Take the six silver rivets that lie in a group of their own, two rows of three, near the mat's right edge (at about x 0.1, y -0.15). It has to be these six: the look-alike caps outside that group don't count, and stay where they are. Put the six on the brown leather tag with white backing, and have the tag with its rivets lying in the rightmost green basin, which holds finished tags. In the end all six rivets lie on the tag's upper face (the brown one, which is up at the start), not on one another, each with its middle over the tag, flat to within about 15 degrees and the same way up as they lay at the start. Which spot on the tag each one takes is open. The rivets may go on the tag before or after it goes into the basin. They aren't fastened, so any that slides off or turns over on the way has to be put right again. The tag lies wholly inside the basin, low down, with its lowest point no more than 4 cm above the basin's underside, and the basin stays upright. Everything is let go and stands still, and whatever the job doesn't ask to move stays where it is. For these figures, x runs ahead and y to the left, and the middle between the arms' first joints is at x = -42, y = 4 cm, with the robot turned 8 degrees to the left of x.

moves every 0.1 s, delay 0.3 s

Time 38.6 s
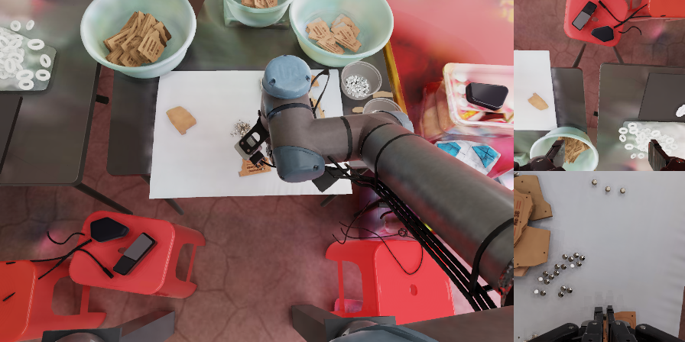C571 R508683325500600500517500402006 L392591298496589545400499494087

R495501498
R498501499
hold
hold
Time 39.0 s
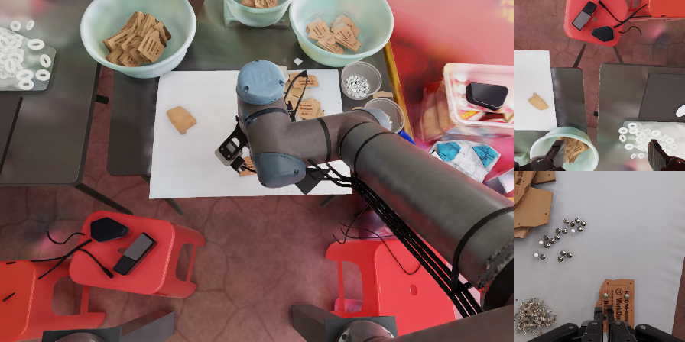C571 R503683324500600500519500402006 L392591298496589545400499494087

R502500501
R502500501
R502500501
hold
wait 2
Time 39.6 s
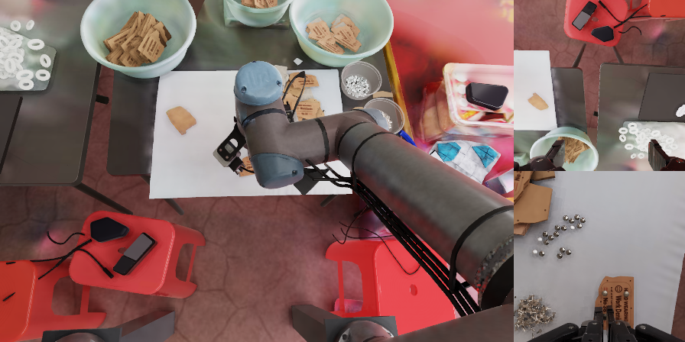C571 R503683323500600500519500402006 L392591298496589545400499494087

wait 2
R500502499
R499505499
R499506499
R499508498
R499508498
R499507498
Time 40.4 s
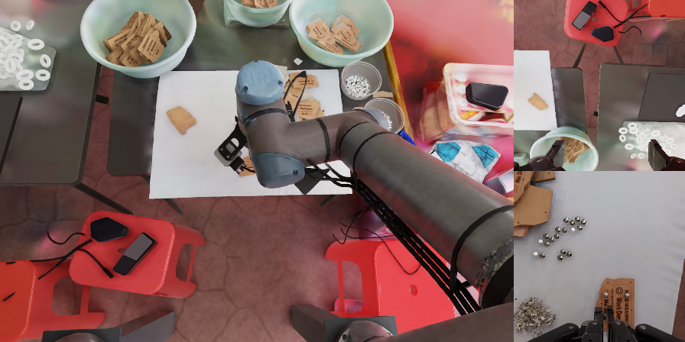C571 R504684324500600500519500402006 L392591298496589545400499494087

R499506499
R499506499
R499505499
R499505499
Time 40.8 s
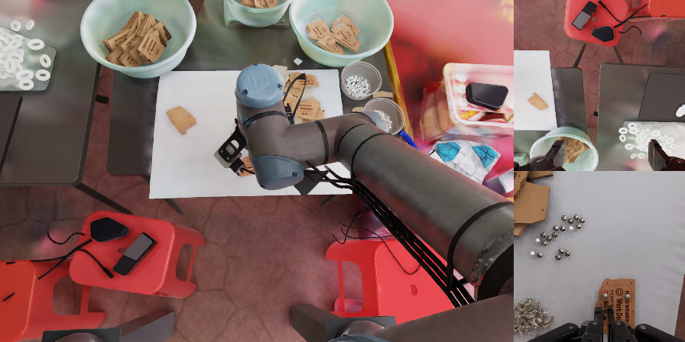C571 R503685323500600500519500402006 L392591298496589545400499494087

R499505499
R500505499
R500505499
R500505499
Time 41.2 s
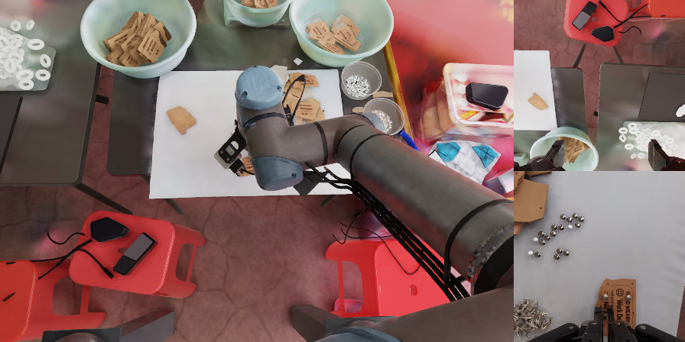C571 R503686323500600500519500402006 L392591298496589545400499494087

R500505499
R500505499
R500505500
R500505500
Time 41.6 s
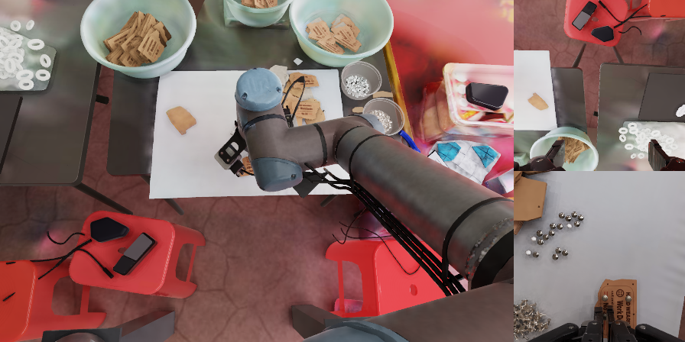C571 R503687323500600500519500402006 L392591298496589545400499494087

R500504500
R500503500
R500502499
hold
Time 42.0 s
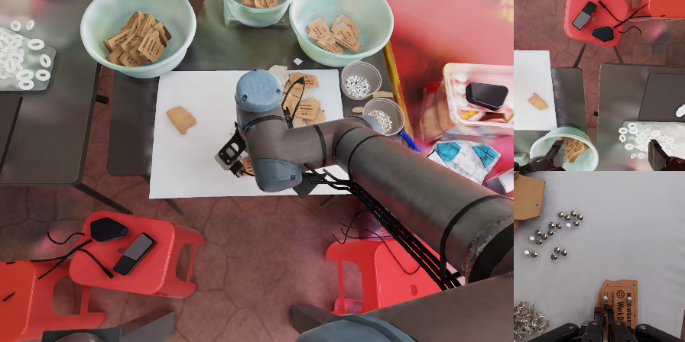C571 R503689323500600500519500402006 L392591298496589545400499494087

hold
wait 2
R499500500500501500514
R499500500500501500510
R499500500500501500510
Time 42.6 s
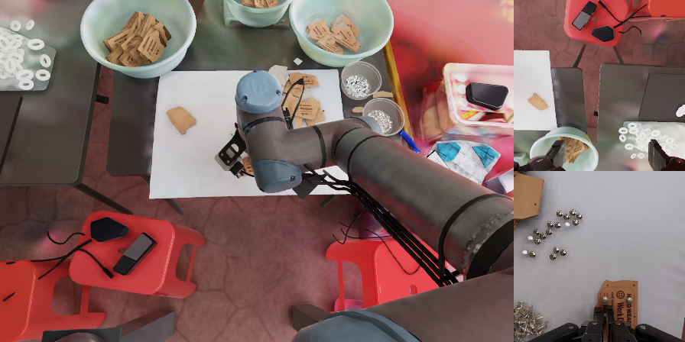C571 R503689323500600500519500402006 L392591298496589545400499494087

R499500500500500500510
R500494500500500500505
R500488501
R500482501
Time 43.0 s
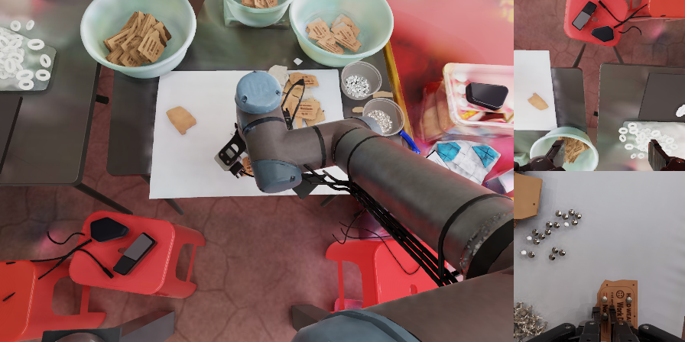C571 R503689323500600500518500402018 L392591298496589545400499494087

R500477501
R500481501
R500486501
R500491501
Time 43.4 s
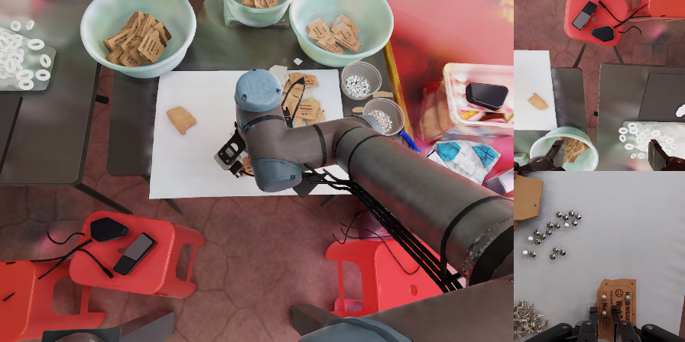C571 R503687323500600500518500402016 L392591298496589545400499494087

R500495501
R500497501
hold
hold
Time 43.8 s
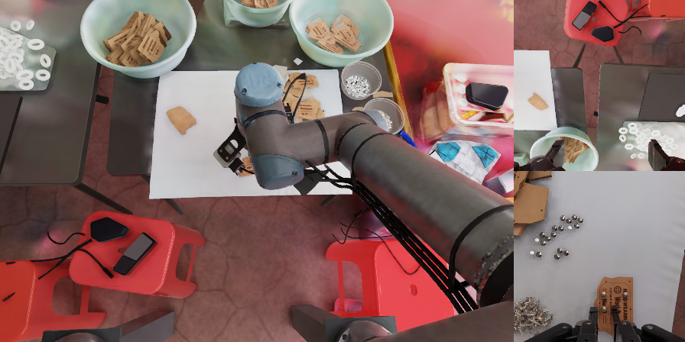C571 R503684323500600500518500402016 L392591298496589545400499494087

hold
hold
hold
R503501502500502500500
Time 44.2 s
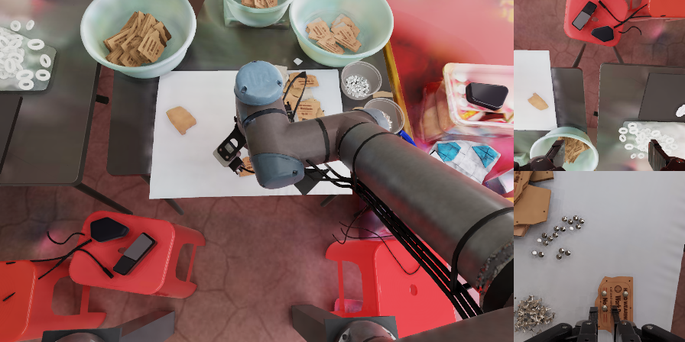C571 R503683323500600500519500402016 L392591298496589545400499494087

R512501506500509500500
R526501512499519500500
R542501519499531500500
R558502525499543500500
R571501529499552500500
R582501530500559500500
R589501528500564500500
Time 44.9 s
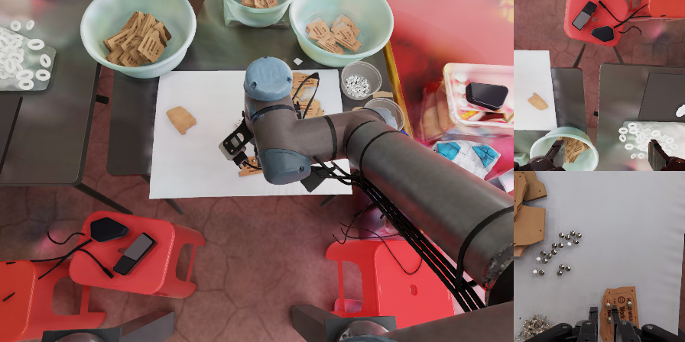C571 R510683327500600500501500400016 L392591298496589545400499494087

R591501525500565500500
R589501520500562500500
R582500515500557500500
R570500511500548500500
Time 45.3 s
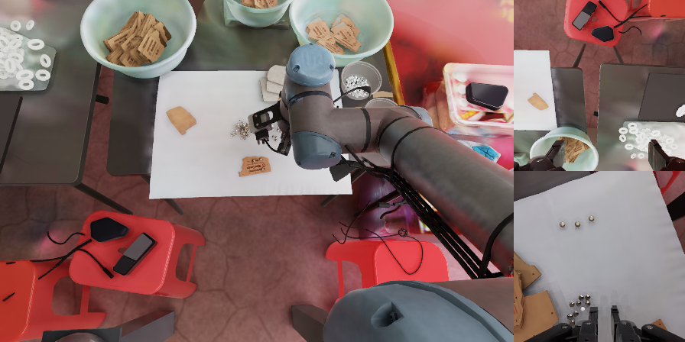C571 R530683334500600500453500412016 L392591298496589545400499494087

R553500507500536500500
R534500503500524500500
R520500501499514500500
R510500500499507500500
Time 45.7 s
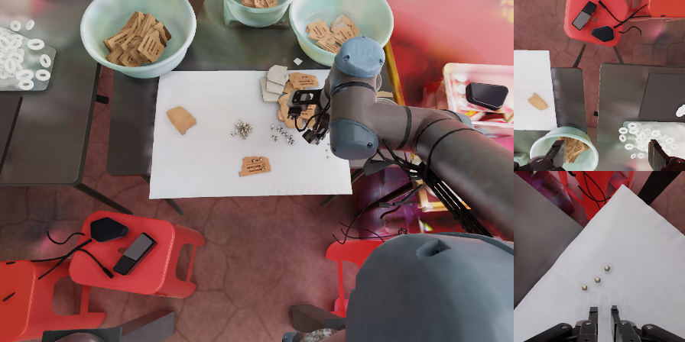C571 R549683337500600500419500441016 L392591298496589545400499494087

R505500500499503500500
R502500500
hold
hold
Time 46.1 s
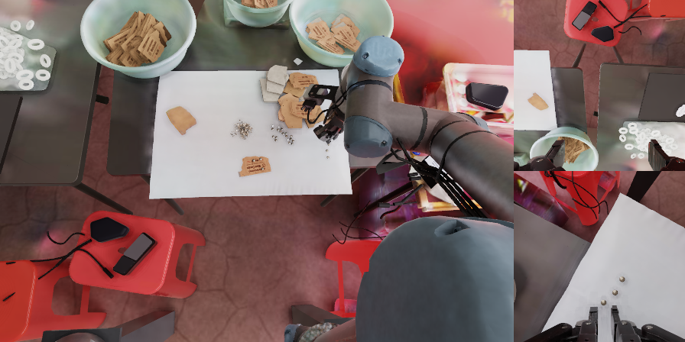C571 R554683338500600500413500451016 L392591298496589545400499494087

hold
hold
hold
R500502499
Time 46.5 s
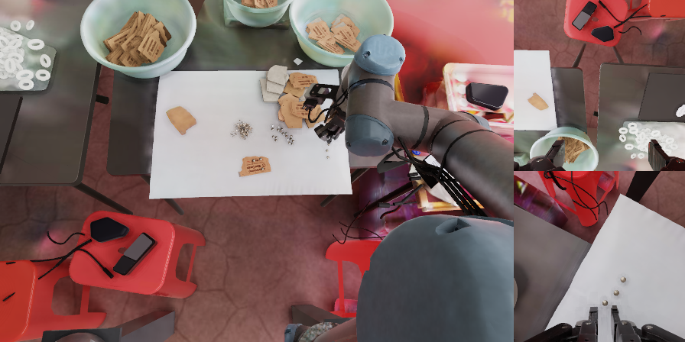C571 R554683338500600499413500451016 L392591298496589545400499494087

R500505499
R500507499
R500508498
R500508498
R499508498
R499507498
R499506499
R499505499
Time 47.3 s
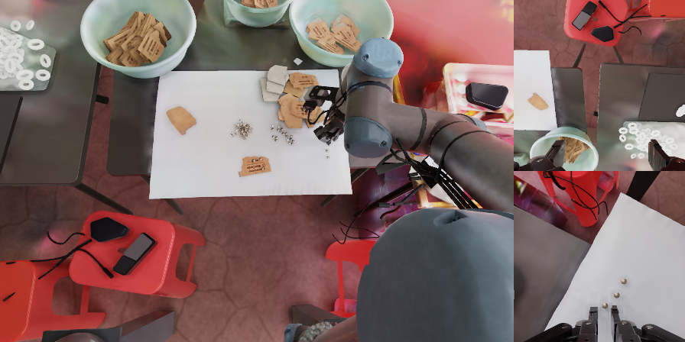C571 R554685337500600499413500451016 L392591298496589545400499494087

R500505499
R500505499
R500505499
R500505499
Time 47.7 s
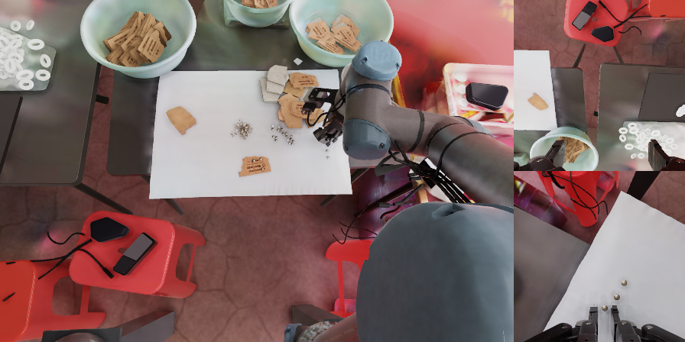C571 R554687337500600499413500451016 L392591298496589545400499494087

R500505500
R500505500
R500505500
R499504500
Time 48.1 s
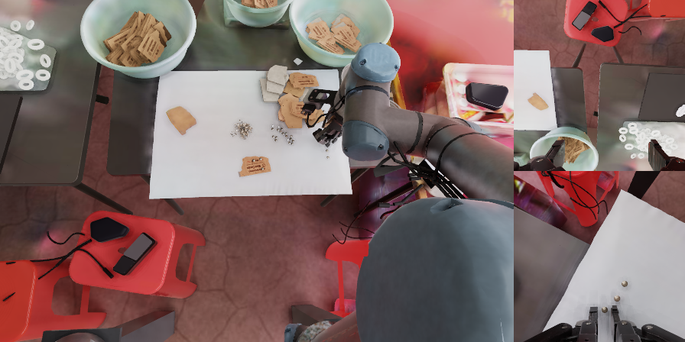C571 R554688337500600499413500451016 L392591298496589545400499494087

R499504499
R499504499
R499504499
R500503499
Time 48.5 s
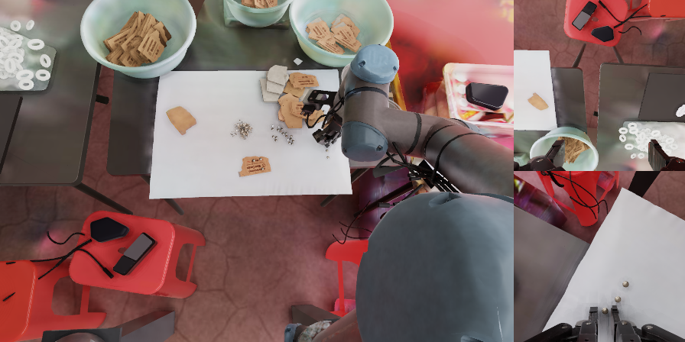C571 R554689337500600499413500451016 L392591298496589545400499494087

R500502499
R500502500
R500501500
R499501500
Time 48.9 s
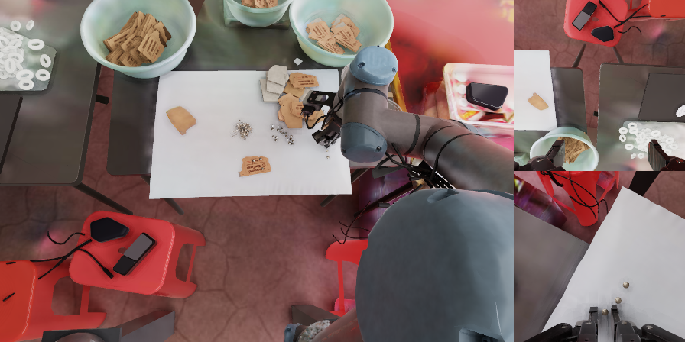C571 R554689337500600499413500451016 L392591298496589545400499494087

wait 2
R500500499501500500484
R500500499501500500484
R500500499500500500484
hold
R500500499500500500493
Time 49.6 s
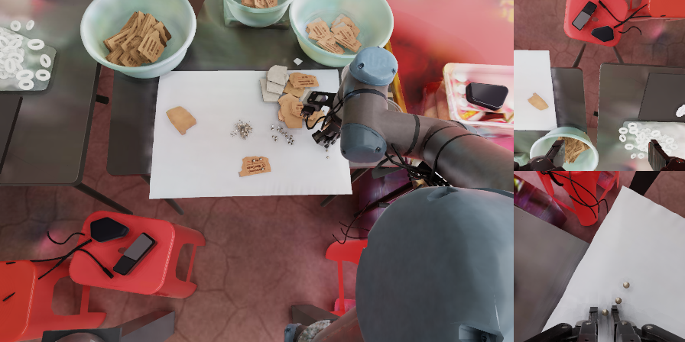C571 R554690337500600500413500451011 L392591298496589545400499494087

R500500500500500500495
R500494500500500500495
R500488500500500500495
R500482500
R500477501
R500478502
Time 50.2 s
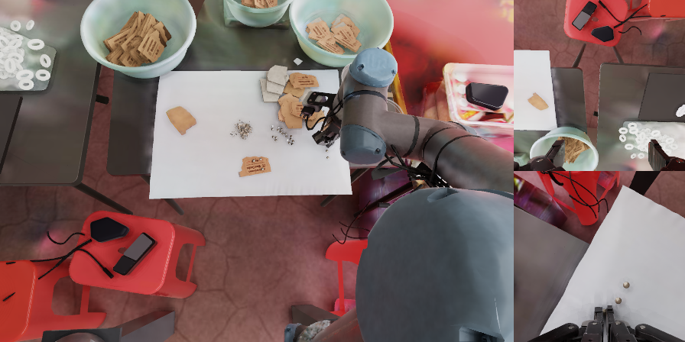C571 R554690337500600500413500451006 L392591298496589545400499494087

R500483502
R500489502
R500493502
R500496502
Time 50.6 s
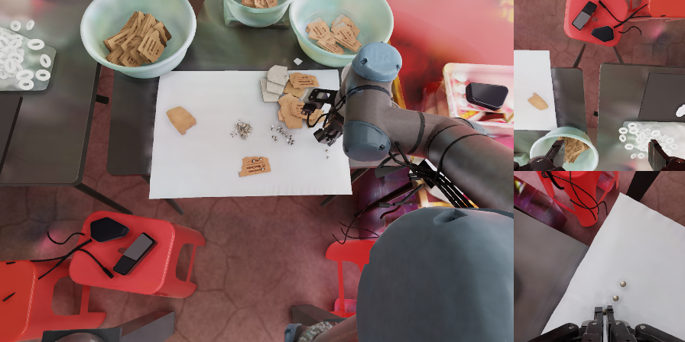C571 R554685337500600500413500451006 L392591298496589545400499494087

R500497502
R500497502
R500498502
R500498501
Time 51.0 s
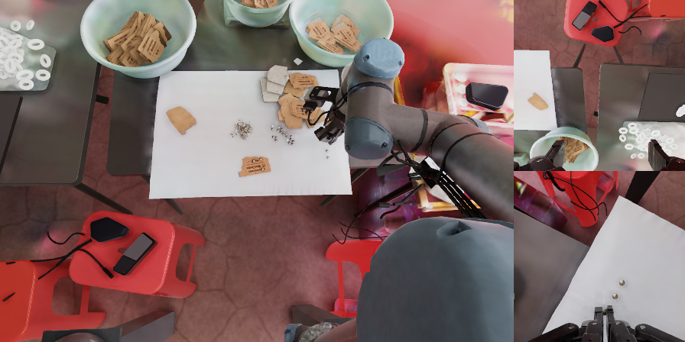C571 R554684337500600500413500451006 L392591298496589545400499494087

hold
hold
hold
hold
hold
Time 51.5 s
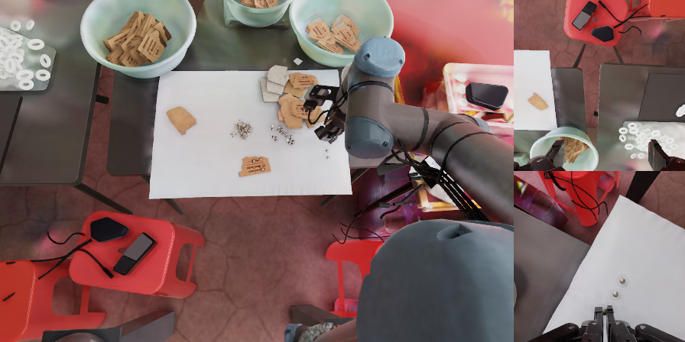C571 R554683337500600500413500451006 L392591298496589545400499494087

R496501499500498500495
R486501497500491500495
R471501493500481500495
R454501488500469500495
R437501482500457500495
R424500476500448500495
R415500469500441500495
R411500463500437500495
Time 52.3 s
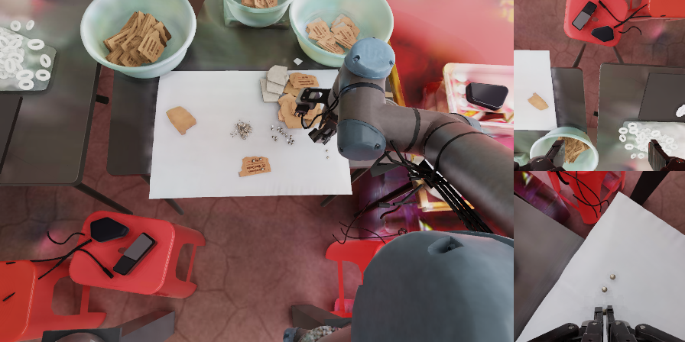C571 R544683335500600500426500433006 L392591298496589545400499494087

R411501459500435500495
R416501457500438500495
R426501458500443500495
R439501462500452500495
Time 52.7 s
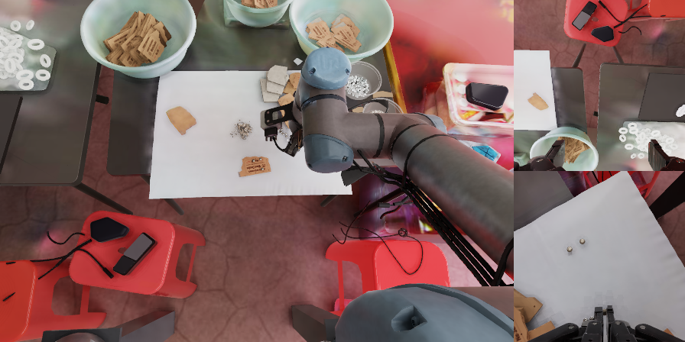C571 R525683328500600500462500407006 L392591298496589545400499494087

R455500470500464500495
R471500480500476500495
R483500488500486500495
R492500493500493500495
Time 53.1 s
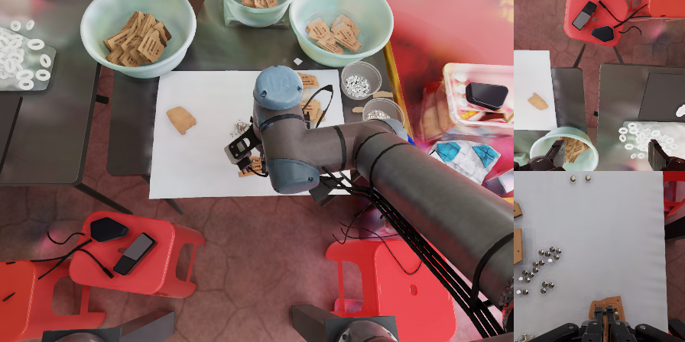C571 R508683319500600500507500400006 L392591298496589545400499494087

R496501497500497500495
R499501498
hold
hold
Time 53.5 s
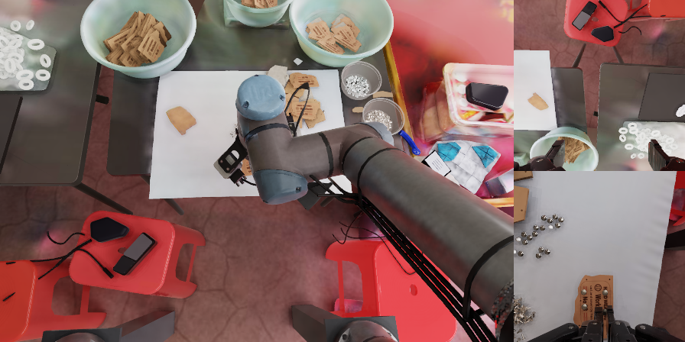C571 R504683317500600500518500402006 L392591298496589545400499494087

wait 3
R500502500
R500504500
R500506500
R500508500
R500508499
R500508499
R500506499
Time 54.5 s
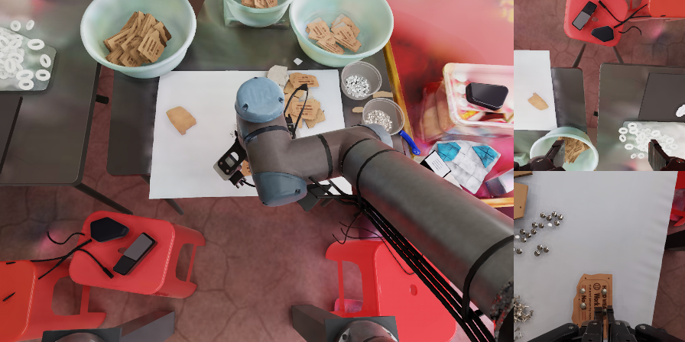C571 R504684316500600500519500402006 L392591298496589545400499494087

R500506500
R500505500
R500505500
R500505500
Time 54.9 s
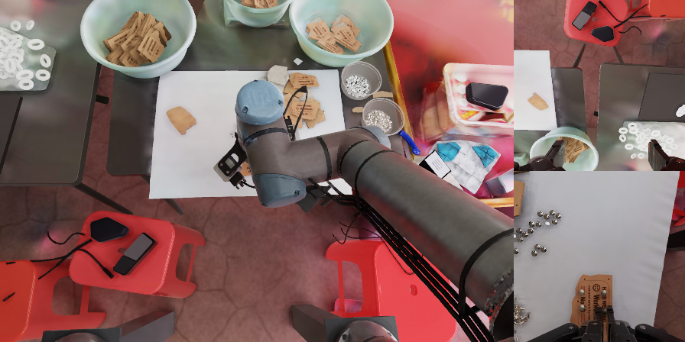C571 R504686316500600500519500402006 L392591298496589545400499494087

R500505500
R500505500
R500505500
R500505500
